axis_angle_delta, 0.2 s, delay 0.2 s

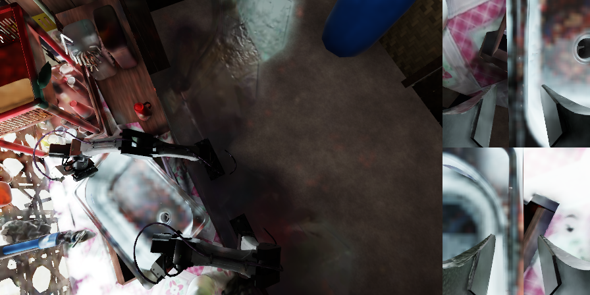R 557 -392 47, 60 24 -77, 40 -92 2, 53. L 250 100 132, 40 20 -89, 39 -92 -3, 54. Camera 35 6 1054, -11 -22 -97, -90 43 0

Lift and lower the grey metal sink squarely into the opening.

right position: -0.5 0.1 -1.6; rotation: 0.54 0.84 0.00 1.6; gripper: 5.3
left position: -0.3 0.0 -2.1; rotation: 0.50 0.86 -0.10 5.0; gripper: 5.4
